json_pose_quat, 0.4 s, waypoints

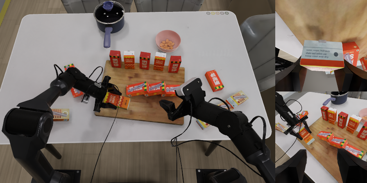R 256 -113 248, 56 58 -59, 61 -77 -18, 55. L 319 94 82, -9 -66 -75, 96 -25 11, 48. Camera -9 -1 863, 43 0 -90, -1 -100 0
{"right": {"position": [0.256, -0.113, 0.248], "rotation": [0.222, -0.855, -0.252, -0.394], "gripper": 0.055}, "left": {"position": [0.319, 0.094, 0.082], "rotation": [0.255, 0.751, 0.556, -0.247], "gripper": 0.048}}

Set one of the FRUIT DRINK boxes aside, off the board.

{"right": {"position": [0.256, -0.114, 0.249], "rotation": [0.226, -0.856, -0.254, -0.391], "gripper": 0.054}, "left": {"position": [0.320, 0.234, 0.122], "rotation": [0.117, 0.841, 0.526, 0.040], "gripper": 0.043}}
